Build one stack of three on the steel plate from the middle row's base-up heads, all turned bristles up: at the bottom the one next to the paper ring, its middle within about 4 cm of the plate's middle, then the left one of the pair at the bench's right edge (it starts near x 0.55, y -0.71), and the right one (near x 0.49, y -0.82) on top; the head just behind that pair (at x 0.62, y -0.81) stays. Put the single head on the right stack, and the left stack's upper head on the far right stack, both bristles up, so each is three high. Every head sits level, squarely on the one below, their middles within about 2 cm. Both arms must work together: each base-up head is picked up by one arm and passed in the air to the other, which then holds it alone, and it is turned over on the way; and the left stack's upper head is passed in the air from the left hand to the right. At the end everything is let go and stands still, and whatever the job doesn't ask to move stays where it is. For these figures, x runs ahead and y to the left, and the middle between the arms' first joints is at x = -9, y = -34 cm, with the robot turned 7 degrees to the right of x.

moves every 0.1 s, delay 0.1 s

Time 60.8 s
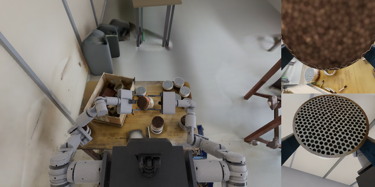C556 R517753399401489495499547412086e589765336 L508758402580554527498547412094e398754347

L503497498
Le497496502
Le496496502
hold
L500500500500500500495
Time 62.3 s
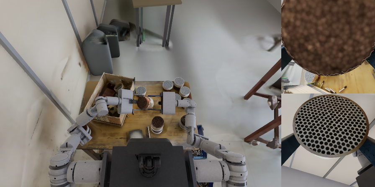C556 R517753399401489495499547412086e589765336 L509757402579555527498547412092e398752348

R500500500500500500505
hold
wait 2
R506495497
R512490495
R521484491
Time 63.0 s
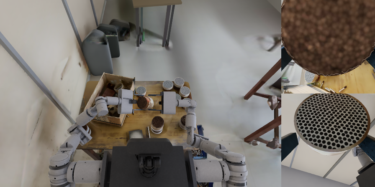C556 R518752399401489495499546411094e589765336 L509757402579555527498547412092e398752348

R528480488
R517486498504500493500
R504492510508500485500e519490517
R500493514510500483500e520484522
R501493514510500483500
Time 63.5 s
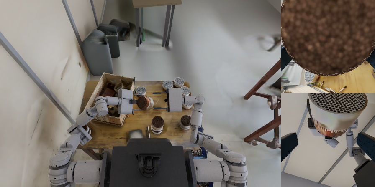C556 R526743398400502495506553415094e595763340 L509757402579555527498547412092e398752348

R500493514509500482500
R500493514509500482500
R501494511508500486500
R501495508506500489500
R500498504503500494500
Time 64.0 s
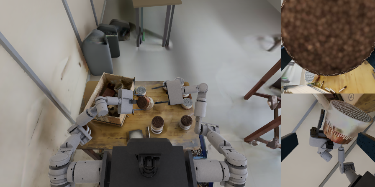C556 R526740405405531498522561424094e600753350 L509757402579555527498547412092e398752348

R500498502
hold
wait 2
L498526491498503507500e504502499
L490578468494511522500e511507497
L479610448490518532500e516511496
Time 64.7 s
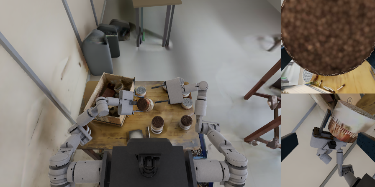C556 R526739405406534498524562425094e600751352 L508767398575562522489544411092e399753348

L478584453491516525500e514509496
L489534478496507510500e506505498
L498505496
hold
hold
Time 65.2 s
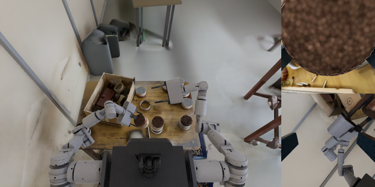C556 R526739405406534498524562425094e600751352 L502794383557582503464529411093e405756346

hold
L499512496500503504500e507502500
L494539484499510514500e523507498
L487561470498518523500e540510495
L481563461497523527500e548511492
L480549461496523525500e546508491
L486528472496516516500e531504493
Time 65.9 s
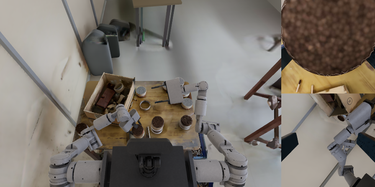C556 R526739405406534498524562425094e600751352 L496815373530595491437513423093e418759345

L495509489498506506500e512501497
L499501498
hold
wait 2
R499504501500501499500e500502499
R498515504500502496500e500503498
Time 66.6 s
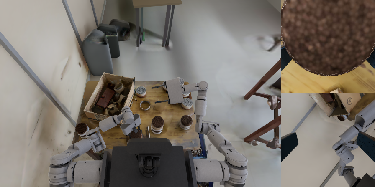C556 R526739405406534498524562425094e600751352 L493823366514598485426500433093e426760343

R498530508500503491500e500503498
R498544511501504486500e500503497
R500555513502504482500e500504497
R506566515503504478500e501504496
R513573516505504475500e501506495
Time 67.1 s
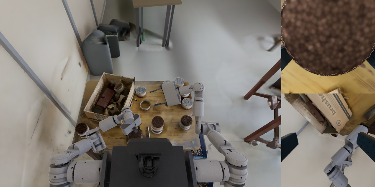C556 R526761411417556505534557425094e600752350 L493823366514598485426500433093e426760343

R521576517507504473500e502507494
R530576518509503470500e502507494
R539572519511501469500e502507494
R546564521512499468500e502507494
R551555522513498468500e502506494
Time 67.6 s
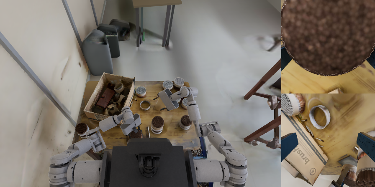C556 R538797420452586520555546431094e601756347 L493823366514598485426500433093e426760343

R553543523515496468500e503507493
R552531523515494469500e504507493
R548520523515493471500e503506494
R542510523514492473500e503505495
R534503521512491476500e502504496
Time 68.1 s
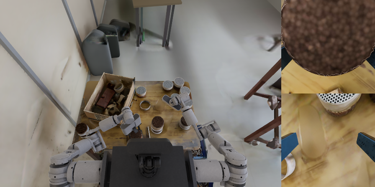C556 R567818434506589546583521448094e603759344 L493823366514598485426500433093e426760343

R526498519511492479500e502504496
R519495515509493483500e502503497
R513495511506494488500e502502498
R507497506504497494500e501502498
R502499502e500501499
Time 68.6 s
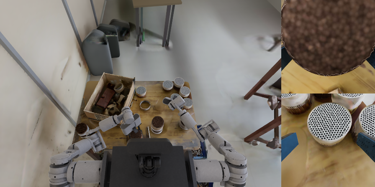C556 R578817442525575561592502461094e604761342 L493823366514598485426500433093e426760343

hold
hold
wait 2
R501506501 L501503501
R502511502 L501505501
R501512502 L500505500
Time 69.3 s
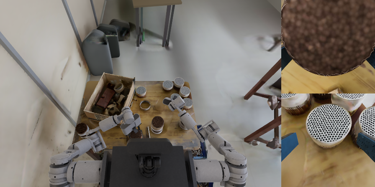C556 R579818443525574562592501462094e604761342 L492823366514598485426500432093e426761343

R500511502 L501505500e506507492
R501510502 L501505500e507507492
R501508502 L501504499
R500507502 L500504500
R500505501 L500502501
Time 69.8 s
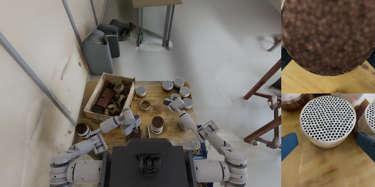C556 R580823444526574562592500462094e603761342 L493826366514598485426500433093e428762341

R501504502 L500502500
R502503504 L501502500
R502502505 L501502500e505504495
R502502505 Le505504495
R501502504 L500501499
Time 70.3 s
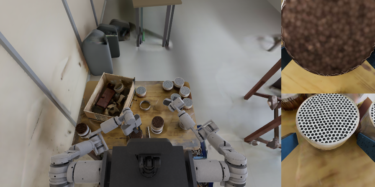C556 R580825445526574562592500462094e603761342 L493827367514598485426501433093e428763340

R501502503 L500502500
R501501503
R501501503
R501501502 L500501500
R501501502
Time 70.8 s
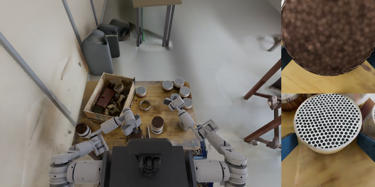C556 R581826447526574562592501461094e602760343 L493827367514598485426500432093e429764339

R501501502 L500501501
R501501502
R501501502 L500501500
R501501502
R501501502 L500501500
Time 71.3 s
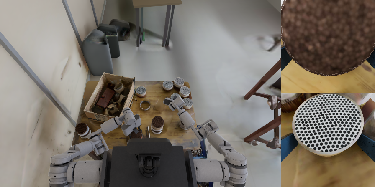C556 R581827448526574562592501461094e602759343 L493827367514598485426500433093e429764339

R501501502 L500502500
R501501502
R501501502
R501501502
R500501502 L500501500
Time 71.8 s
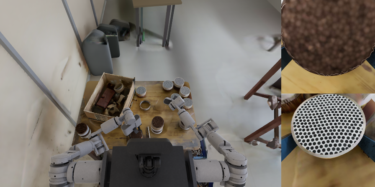C556 R582827449526574562592501461094e601759344 L493828367514598485426500433093e429764339

hold
hold
hold
hold
R501500500499500500495 L500501500500500500514
R500500500499500500495
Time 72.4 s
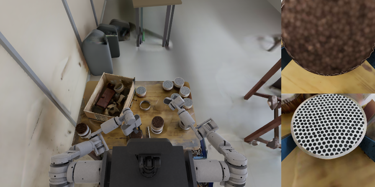C556 R582828449526574562592500462093e601758344 L493828367514598485426500433093e429764339

R500500500500500500492
R500500500500500500492
R500500500500500500492
R500500500500500500495
R500500500500500500495
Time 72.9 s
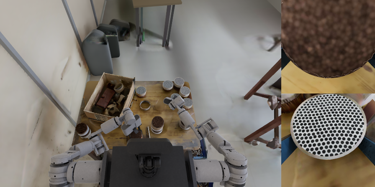C556 R582828449526574562592500462088e601758345 L493828367514598485426500433094e429764339

R500500500500500500506
hold
hold
hold
R500498500 L497502504
R500497500 L493504508
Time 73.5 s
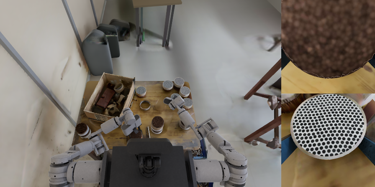C556 R582828449526574562592500462088e601758345 L493828367514598485426500433094e429764339

R500497500 L493503508
R500493500 L493496508
R500489500 L493490508
R500481500 L493478508
R500475500 L494467507
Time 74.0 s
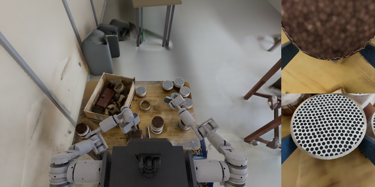C556 R582823449525575562592500461088e602758345 L490826371514598485426500433094e427762341

R493477495496500507500 L499472508501498497500
R484480489493500514500 L503480509501496495500
R482481487492500516500 L504483509501495494500
R482482486492500516500 L504483510501496494500
R482482486492501517500 L504484509501496494500e487495506
